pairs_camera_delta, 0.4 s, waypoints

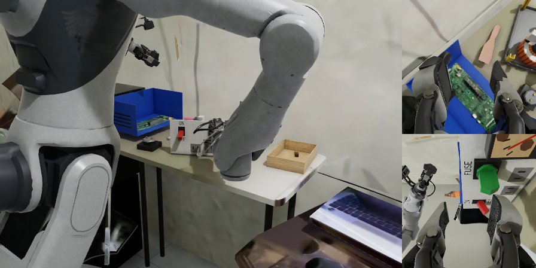R 34 -10 1061, -18 -27 95, 4 96 28, 50. L -172 -274 1340, 81 49 33, 19 31 -93, 43. Camera 445, 0 -95 -32

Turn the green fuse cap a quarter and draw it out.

R: position x=+13 y=+24 z=+11 rotation rx=+2.1 ry=+0.2 rz=+2.6 grip=+1 | L: position x=+0 y=+0 z=+0 rotation rx=+0.0 ry=-0.1 rz=-0.1 grip=+1
